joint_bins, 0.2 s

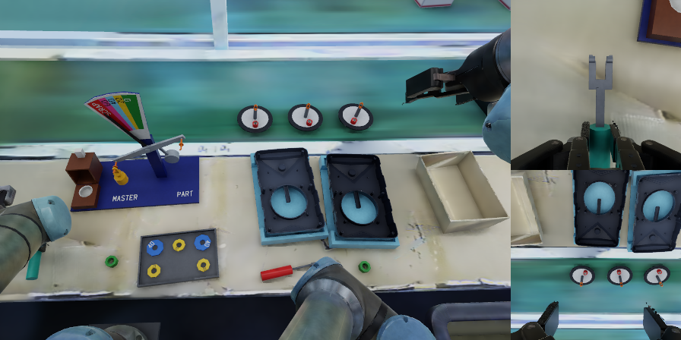R joints 45 -127 110 -95 -70 -40, 379 -331 431, 50 1 -87, 0 100 1, 88. L joints 109 -99 143 -134 -90 -170, 248 506 50, 0 0 -100, 18 -98 0, 23. Camera 4 1 799, 53 -5 -85, -3 -100 4

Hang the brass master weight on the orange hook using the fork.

128 128 128 128 128 128 255 133 140 132 112 128 133 1
